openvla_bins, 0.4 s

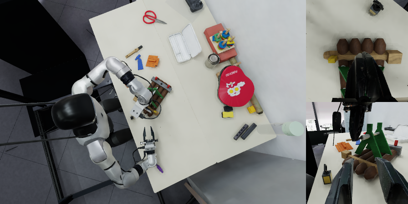R -28 146 930, -13 -99 9, 99 -13 3, 29. L -58 35 940, -14 39 91, -82 -56 11, 0. Camera 1040, 0 -19 -98

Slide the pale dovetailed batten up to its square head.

133 132 126 120 129 136 91 128 126 125 129 134 139 43
